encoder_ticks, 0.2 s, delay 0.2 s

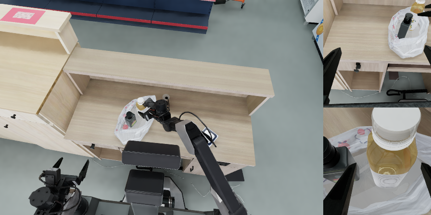R joints 38 150 -109 -23 9 -17, 512 94 131, 55 70 -45, 78 -62 -1, 79. L joints -1 1 -1 0 0 -1, 137 336 294, 96 -2 -26, -1 -100 5, 106. Camera 9 -28 1030, 50 2 -87, 7 -100 2
2485,3756,806,1784,2155,1859,79,2041,2059,2038,2046,2048,2040,106

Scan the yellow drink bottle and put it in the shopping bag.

2480,3609,987,1736,2160,1859,78,2041,2059,2038,2046,2048,2040,106
